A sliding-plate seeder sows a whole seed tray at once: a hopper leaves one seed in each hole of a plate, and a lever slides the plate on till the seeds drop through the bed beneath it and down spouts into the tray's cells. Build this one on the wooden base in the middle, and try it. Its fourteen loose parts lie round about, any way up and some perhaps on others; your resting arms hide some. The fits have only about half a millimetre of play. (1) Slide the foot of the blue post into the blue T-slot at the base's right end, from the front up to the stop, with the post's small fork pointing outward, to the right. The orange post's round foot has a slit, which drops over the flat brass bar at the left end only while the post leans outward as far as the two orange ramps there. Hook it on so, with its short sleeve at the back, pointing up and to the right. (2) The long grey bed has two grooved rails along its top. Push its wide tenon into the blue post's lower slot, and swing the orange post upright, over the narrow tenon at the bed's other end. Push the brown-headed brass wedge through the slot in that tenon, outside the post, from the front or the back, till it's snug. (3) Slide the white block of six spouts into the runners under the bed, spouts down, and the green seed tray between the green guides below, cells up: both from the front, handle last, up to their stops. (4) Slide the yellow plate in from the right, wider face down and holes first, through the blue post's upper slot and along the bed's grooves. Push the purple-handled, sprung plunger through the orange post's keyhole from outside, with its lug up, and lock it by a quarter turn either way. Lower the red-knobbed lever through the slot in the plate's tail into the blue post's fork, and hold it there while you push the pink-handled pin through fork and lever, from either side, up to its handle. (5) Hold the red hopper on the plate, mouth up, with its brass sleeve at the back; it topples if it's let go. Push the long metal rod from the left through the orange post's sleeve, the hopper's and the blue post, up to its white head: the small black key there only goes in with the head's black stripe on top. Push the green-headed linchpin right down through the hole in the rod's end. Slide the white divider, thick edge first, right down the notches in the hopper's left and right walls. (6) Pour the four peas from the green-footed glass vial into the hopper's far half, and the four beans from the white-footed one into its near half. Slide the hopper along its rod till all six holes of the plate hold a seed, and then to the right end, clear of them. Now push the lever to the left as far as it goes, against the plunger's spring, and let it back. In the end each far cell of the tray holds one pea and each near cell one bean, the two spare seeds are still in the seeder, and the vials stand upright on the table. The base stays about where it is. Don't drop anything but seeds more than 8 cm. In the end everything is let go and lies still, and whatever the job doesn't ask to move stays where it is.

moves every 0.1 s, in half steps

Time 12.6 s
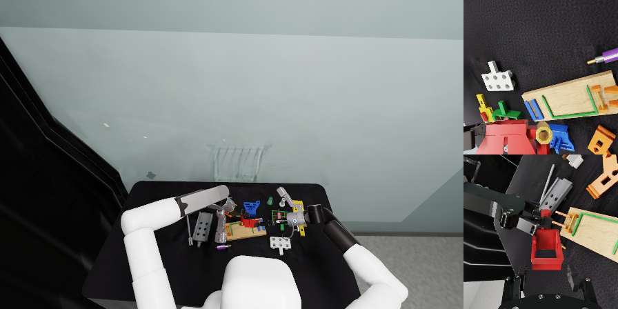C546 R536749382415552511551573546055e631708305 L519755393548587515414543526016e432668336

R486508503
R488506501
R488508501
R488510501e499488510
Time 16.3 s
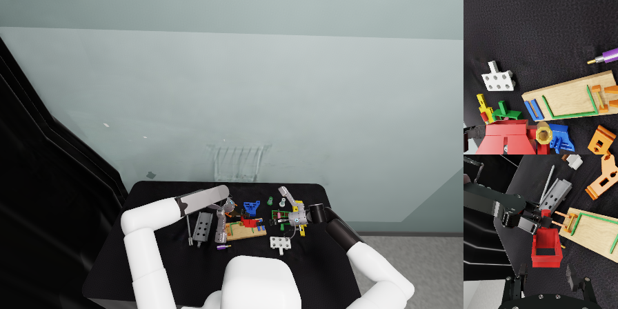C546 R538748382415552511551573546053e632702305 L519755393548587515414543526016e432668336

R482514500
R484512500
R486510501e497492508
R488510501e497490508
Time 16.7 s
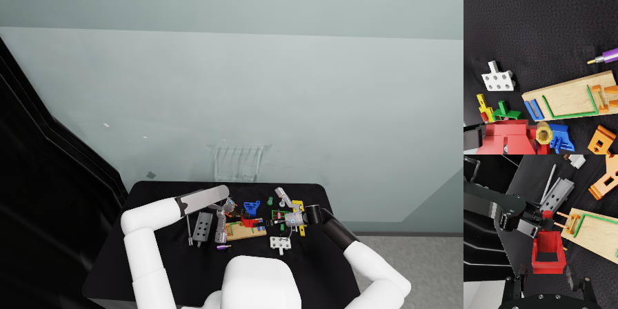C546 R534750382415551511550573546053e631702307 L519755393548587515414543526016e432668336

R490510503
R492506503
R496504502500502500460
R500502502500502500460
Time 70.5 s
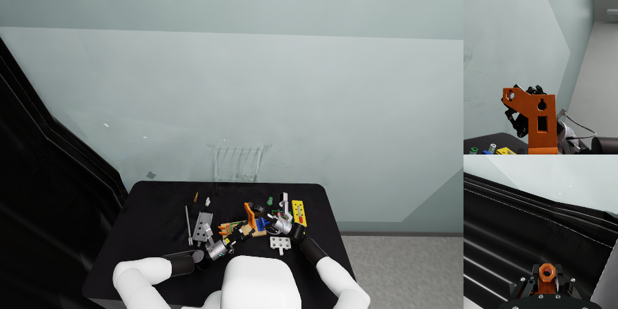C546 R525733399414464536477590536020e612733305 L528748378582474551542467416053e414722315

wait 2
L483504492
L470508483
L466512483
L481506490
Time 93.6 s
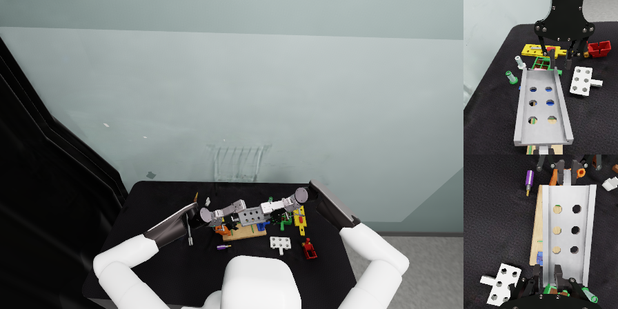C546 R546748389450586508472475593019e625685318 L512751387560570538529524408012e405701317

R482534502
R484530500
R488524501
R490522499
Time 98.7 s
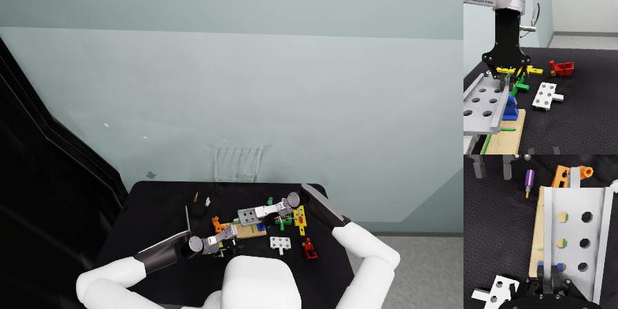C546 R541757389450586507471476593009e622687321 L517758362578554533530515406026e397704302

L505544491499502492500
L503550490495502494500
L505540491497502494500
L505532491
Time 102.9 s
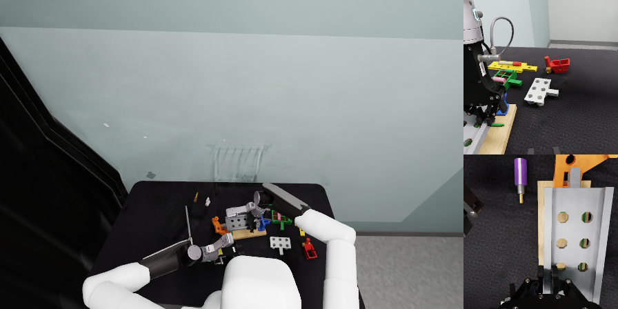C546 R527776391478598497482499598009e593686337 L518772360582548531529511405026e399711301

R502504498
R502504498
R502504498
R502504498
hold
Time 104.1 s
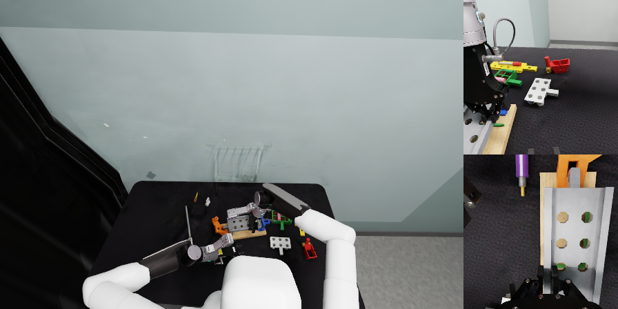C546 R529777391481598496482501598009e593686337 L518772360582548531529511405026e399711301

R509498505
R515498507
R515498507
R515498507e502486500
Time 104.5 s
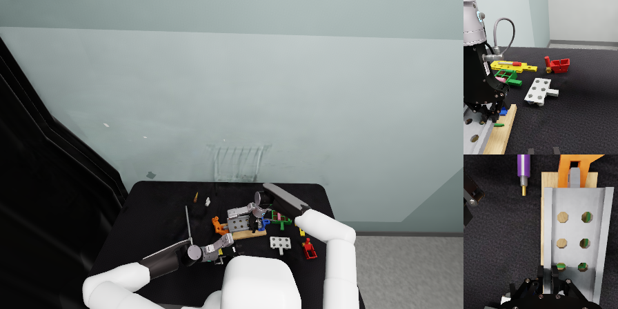C546 R529777391480598495481501598009e593686337 L518772360582548531529511405026e399711301

R515498507e500486500
R515500507
R513502507
R513502507
R513502507
R513502507
R513502507
R513502507
R513502507
R513502505
R513502505
R511502505
R511502505
R513502505
R513502505
R511502505
R506502503
R500502502502502496492
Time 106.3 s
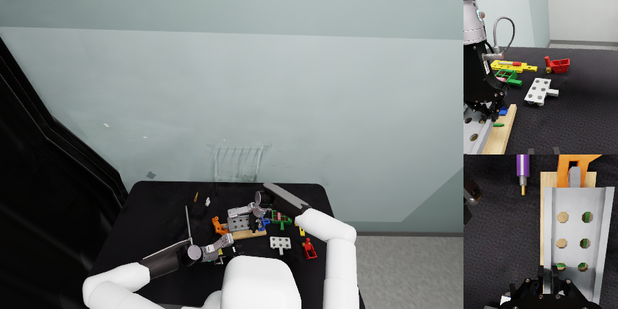C546 R530777391481598496481501598009e593684338 L518772360582548531529511405026e399711301

hold
R496502500
R492500501
R494500501
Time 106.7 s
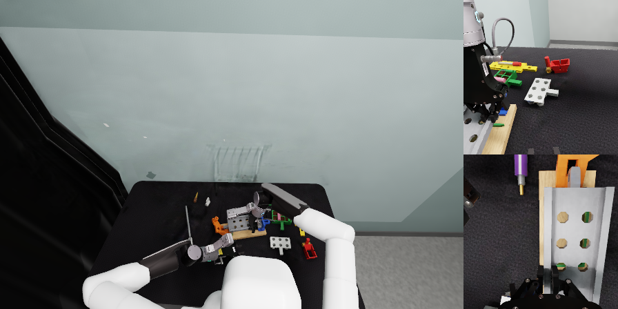C546 R529777391482598496482500598009e592684338 L518772360582548531529511405026e399711301

R494500501
R496500498
R496498498
R496498498e494492503
R496500498
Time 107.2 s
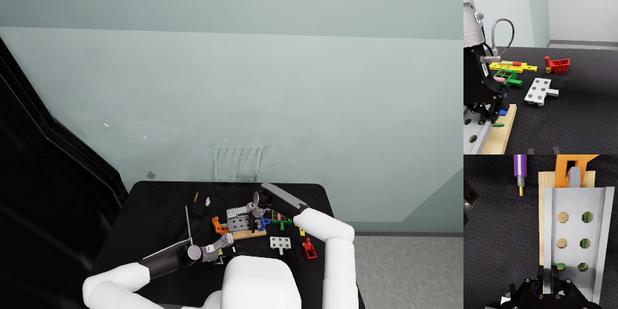C546 R529777391482598496482500598009e591684338 L518772360582548531529511405026e399711301

hold
hold
R496498498
hold
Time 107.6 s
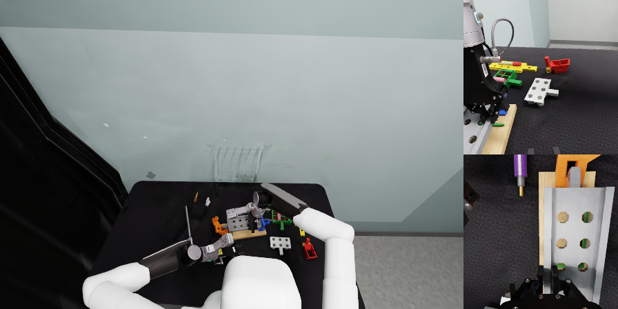C546 R529777391482598496482500598009e591683338 L518772360582548531529511405026e399711301

hold
hold
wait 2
R498498500500500498492
hold
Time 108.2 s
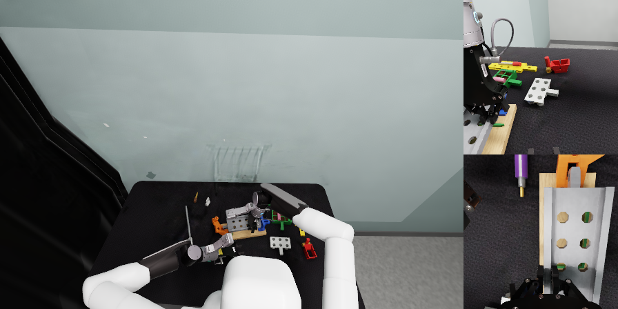C546 R528777391483598496482500598009e591683338 L518772360582548531529511405026e399711301

hold
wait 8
R506500499
R512502501
R512502501
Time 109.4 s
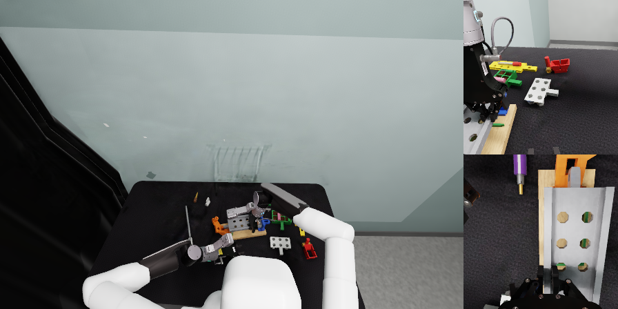C546 R530777391483599497482500598009e591683338 L518772360582548531529511405026e399711301

R510502499
R510500499
R508500499
hold
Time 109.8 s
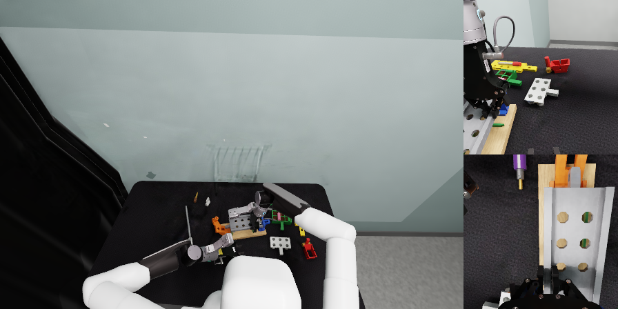C546 R532777392483599497483500598009e592683338 L518772360582548531529511405026e399711301

hold
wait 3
L483506512500496496495
L464510523499494492495
L441518534499490490491
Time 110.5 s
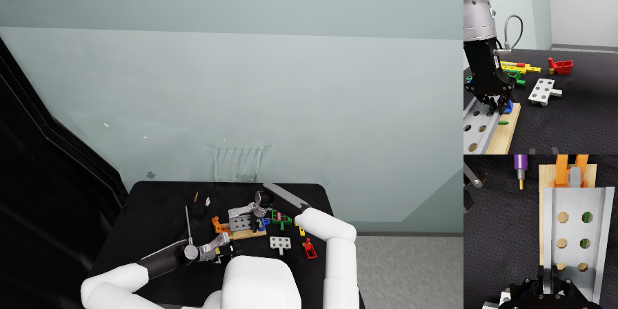C546 R532777391483598496482500598009e592683338 L514772363583545532532510406021e398711300

L433518540499488490493
L435520538499488492500
L435518538501490492494
L433520538501490490495
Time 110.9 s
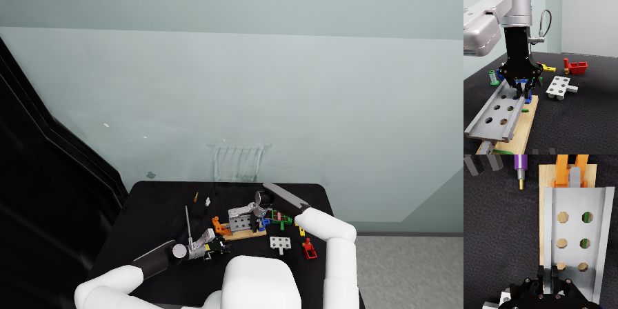C546 R532777391483598496482500598009e592683338 L502775370584538538538507408013e396710297

L435520538499488490500
L437520538499488490500
L435518538501488490500
L439518538499490492500
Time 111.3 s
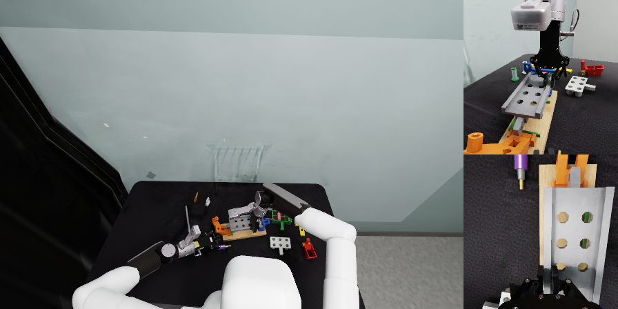C546 R532777391483598496482500598009e592683338 L490778377584531544546504411011e396711296

L466512521500494496500
L474510519502494496489
L474510519501494494489
L470512521499494494495
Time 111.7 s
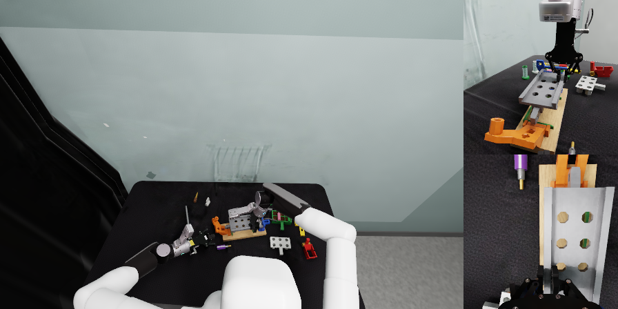C546 R532777391483598496482500598009e592683338 L484781381583528548549502413000e397712296

L478508518
L481508514500498498500
L487504509
L495506509
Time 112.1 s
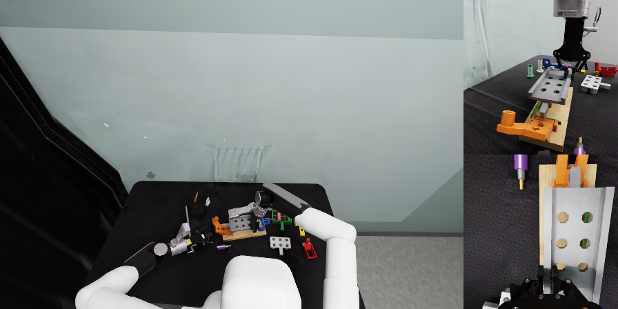C546 R532777391483598496482500598009e592683338 L481782384583527549550501414000e398714297

L499508510
L501510510
L501510510
L501508508
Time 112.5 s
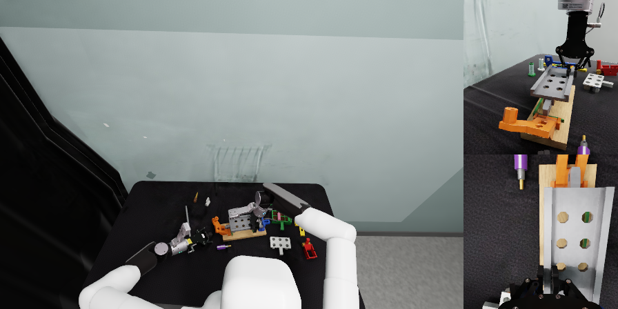C546 R532777391483598496482500598009e592683338 L481785385583527549550501414000e399715298

L501502506
hold
hold
hold
L517502512
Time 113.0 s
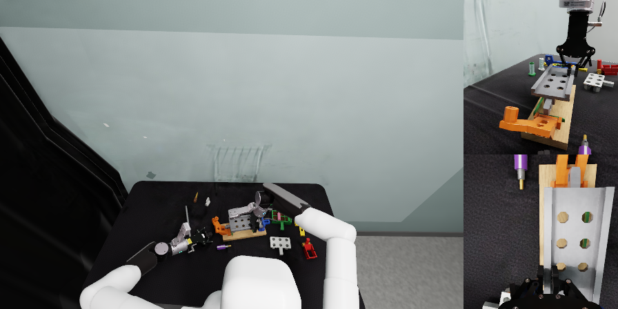C546 R532777391483598496482500598009e592683338 L481785386583527549551501414000e400716299

R498500500500500498492 L532506521500498498500
L538492521
L532480517
L521478512
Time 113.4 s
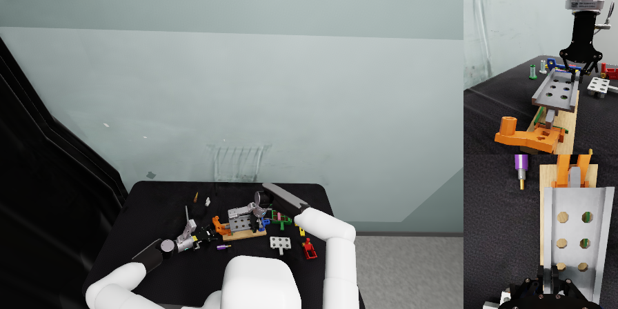C546 R531777391484599496482501598009e592683338 L487784389583527549551500414000e402718301

L517480506
L514482503
L512480503
L508482503
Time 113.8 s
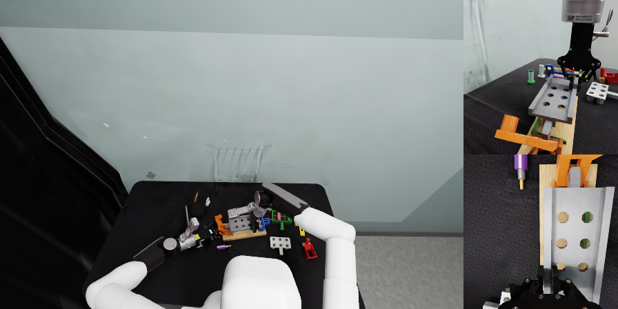C546 R531777391484599496482501598009e592682338 L490781390583527549551500414000e402717301

L504486504
Re494488501 L506488503
Re494488501 L507488505
L509486505
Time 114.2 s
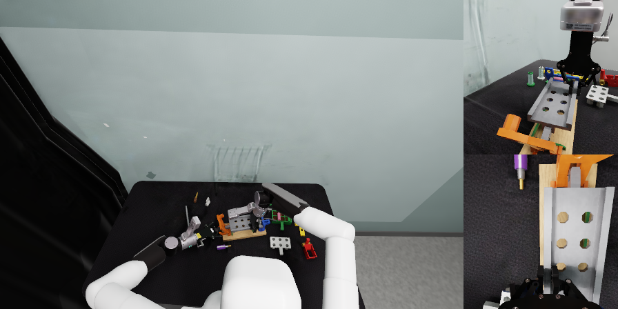C546 R531777391484599496482501598009e591681338 L492779390583527549551500414000e401717302

L504490504
L500496502
hold
hold
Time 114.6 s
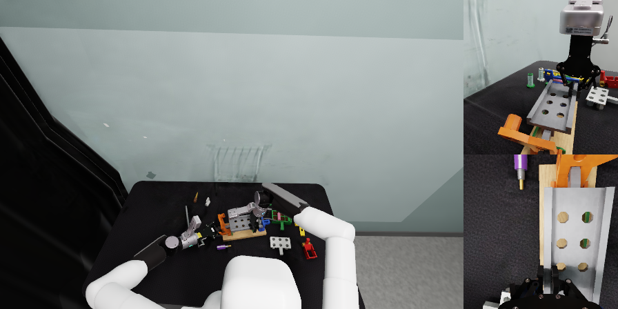C546 R531777391484599496482501598009e591681338 L493778390583527549551500414000e401717302

hold
hold
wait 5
L510492503
L523484506
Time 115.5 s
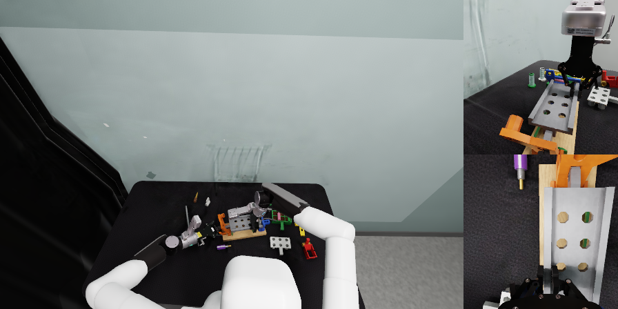C546 R531777391484599496482501598009e591681338 L493778391582527550552501414000e401716302

L526484504
L524488500
L520494500
L514496499
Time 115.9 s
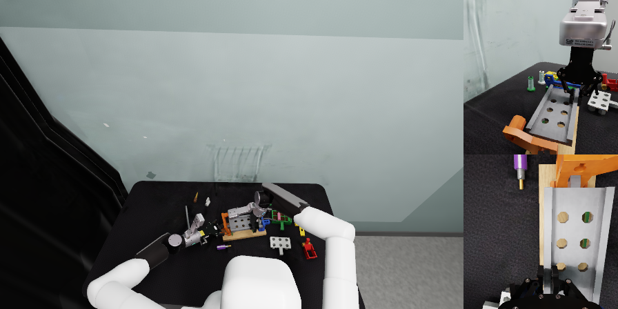C546 R531777391484599496482501598009e591681338 L496776392582527550552501414000e402716303

L510498497
L506498497
L506498497
L506500497
L506500497
L504500498
hold
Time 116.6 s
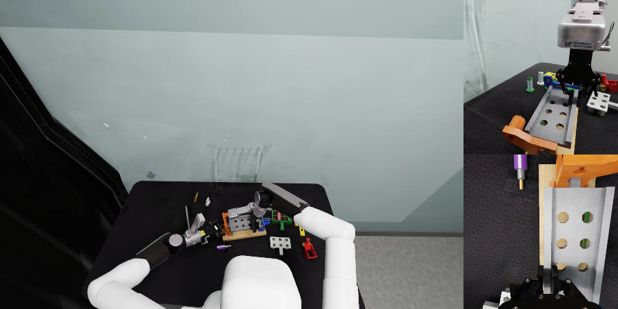C546 R531777391484599496482501598009e591681338 L497775392583527550551501414000e402717303

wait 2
L508498499
L514496501
L516494502
L513494505
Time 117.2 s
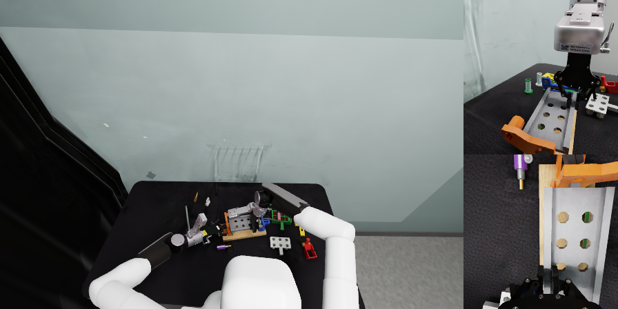C546 R531777391484599496482501598009e591681338 L499775392583527549551500414000e403717304

L513494505
L510494503
L506496501
L500498502
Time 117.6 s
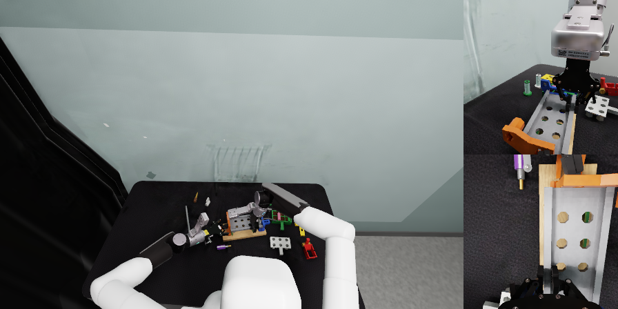C546 R531777391484599496482501598009e591681338 L501774392583527549551500414000e403717304

hold
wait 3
R500500500500500500514
R500500500500500500509
R500500500500500500507
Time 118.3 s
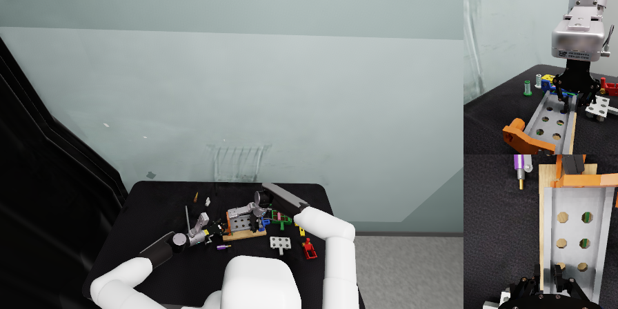C546 R531777391484599496482501598018e591681338 L501774392583527549551500414000e403717304

hold
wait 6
R506474499 L478494496500500500514
R512448501 L455486492500500500508
R528444501505510506500 L441494512498486500509
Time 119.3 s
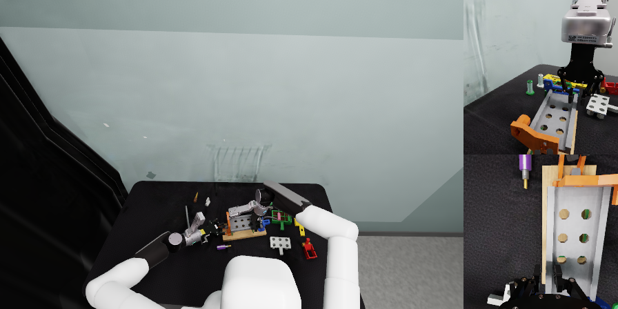C546 R533771391483599496483501598018e594678337 L495772393582527551553501415008e401715302

R536456497507518513500 L439508530496474502500
R533474493505516512500 L458512522496480502500
R531480491507518513500 L460514528494478503507
R531484487508522517500 L456518540494472503506
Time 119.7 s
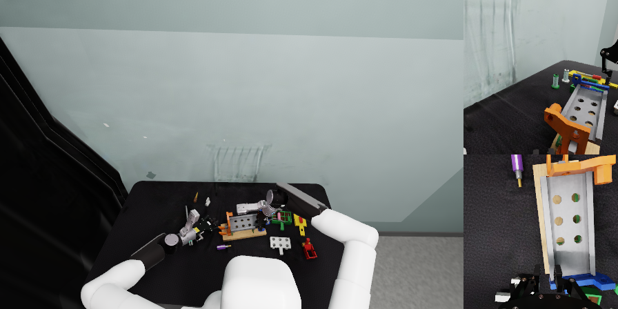C546 R538766390474596504495494600018e607676331 L485774400571530564567500426014e399714300

R531488489505520514500 L465514531496478500500
R531494487505520516500 L465518531496478500507
R531492485508524519500 L460522540494472501506
R533496487505520514500 L469518531494478501500
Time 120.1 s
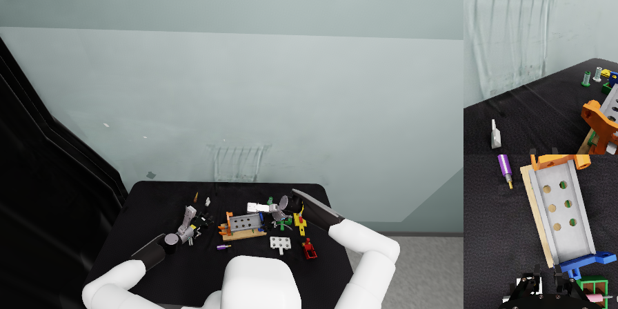C546 R544764388465593514511489599018e620679322 L476777408558533575579499439021e400715300

R531496485505518514500 L469516531494478503507
R533494485508524517500 L458520542494472503506
R533498487505520514500 L469516533496478500500
R531498485505520514500 L469516533496478500500
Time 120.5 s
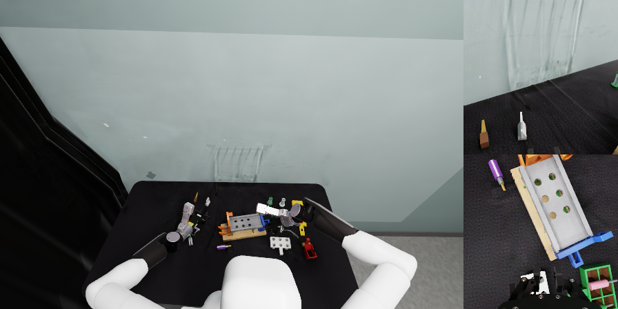C546 R550763386458588524526486596018e629682313 L468781415543536583589499454027e402717302

R533494487508524517500 L460520542494472501500
R533498485505520516500 L469516535496478500500
R533498485505518516500 L469514535496478500500
R535494485508522517500 L458518544494472503500
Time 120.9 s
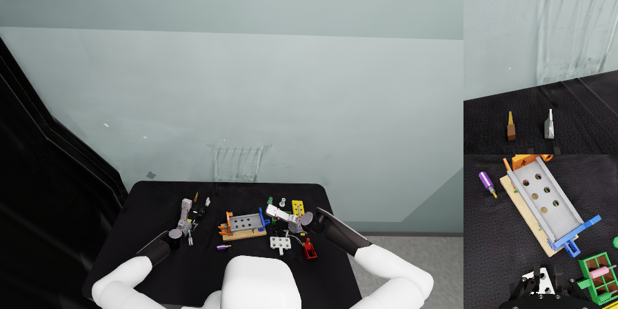C546 R555761383452581535541485590018e637685302 L459784423526540588596499471027e405720304

R533498487505520514500 L469512537496478502500
R531498485505520516500 L474514539498480500500e527528513
R535494485508526519500 L464524546496474500500e536532519
R533500485505520512500 L477524530496482500500
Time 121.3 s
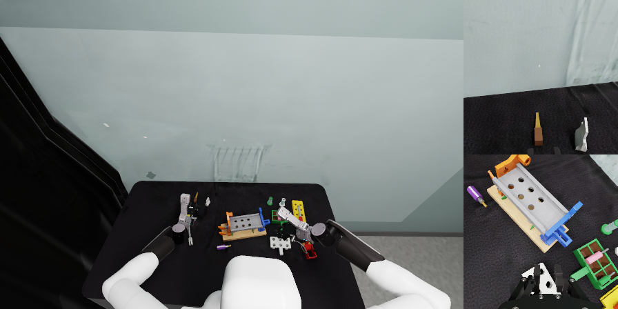C546 R561760381450573547556486582018e642686290 L451788431511542590599501488027e410724308

R533498483505520514500 L496524520
R539492484510526519500 L498528524
R552498479508532521500 L501520516
R548500475508530521500 L506508503
